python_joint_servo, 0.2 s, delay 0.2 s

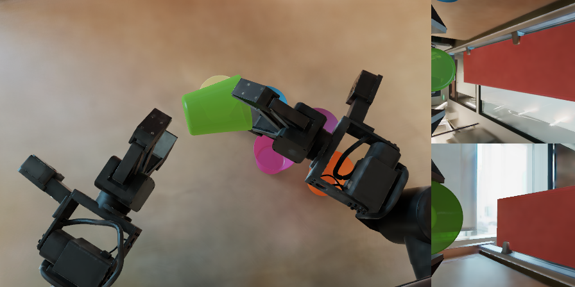R joints 22 -3 0 -123 -100 42 -10, 376 -30 266, 71 71 0, 0 0 -100, 78. L joints 24 7 7 -125 105 46 8, 362 72 268, 70 -71 1, -2 0 100, 84. Camera 158 53 869, 26 -6 -96, -24 -97 0
right.servo_j([0.382, -0.055, 0.002, -2.152, -1.749, 0.740, -0.175])
right.gripper.move(0.078)
left.servo_j([0.425, 0.123, 0.124, -2.185, 1.829, 0.809, 0.147])
left.gripper.move(0.084)

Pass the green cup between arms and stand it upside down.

right.servo_j([0.381, -0.077, 0.018, -2.151, -1.756, 0.715, -0.175])
right.gripper.move(0.067)
left.servo_j([0.431, 0.129, 0.125, -2.183, 1.840, 0.803, 0.158])
left.gripper.move(0.083)
